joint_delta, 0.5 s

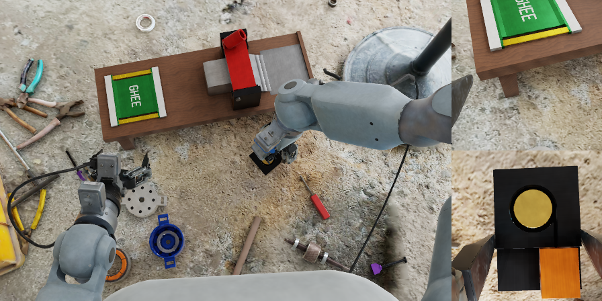R joints 6 64 -91 69 5 -8 -43, 442 -137 70, -1 7 -100, 80 60 3, 70. L joints 93 -71 -26 -114 -17 28 -5, 414 221 221, 80 -9 -60, -12 -99 0, 101. Camera 104 7 1197, 29 -2 -96, -5 -100 0

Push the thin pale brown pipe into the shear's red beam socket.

R429479593540579387549475
